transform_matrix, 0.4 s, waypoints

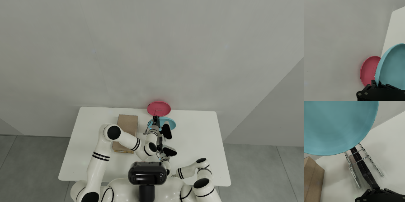R 377 -107 54, 80 4 -59, -25 -88 -39, 0. L 460 -74 320, 83 -21 -51, -55 -27 -79, 4. Camera -83 -3 1300, 57 -3 -82, -2 -100 2
right matrix: 0.541 -0.249 0.804 0.377 -0.465 -0.884 0.039 -0.107 0.701 -0.395 -0.594 0.054; gripper: 0.000
left matrix: -0.027 -0.553 0.833 0.460 -0.942 -0.266 -0.206 -0.074 0.335 -0.790 -0.513 0.320; gripper: 0.004

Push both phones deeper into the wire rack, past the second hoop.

right matrix: 0.235 -0.463 0.855 0.373 -0.918 -0.394 0.039 -0.107 0.319 -0.794 -0.518 0.034
left matrix: -0.027 -0.553 0.833 0.460 -0.942 -0.266 -0.207 -0.074 0.336 -0.790 -0.513 0.320; gripper: 0.000
